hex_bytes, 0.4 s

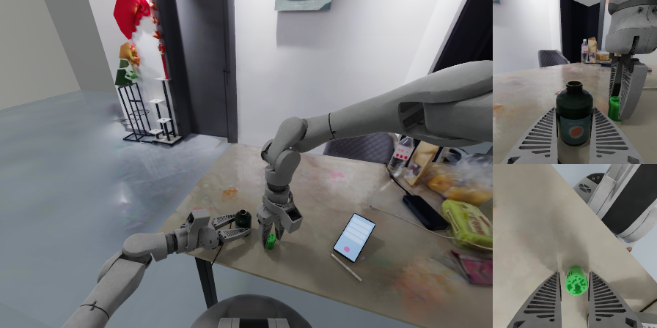R 88 597 424, 0 100 0, -87 0 -50, 53. L -13 583 481, 82 26 50, 52 0 -85, 63. Base. Camera 629, 0 56 83, 100 0 0

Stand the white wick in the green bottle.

9D080A7A58048207DE8C18008008008008008009F4800800800
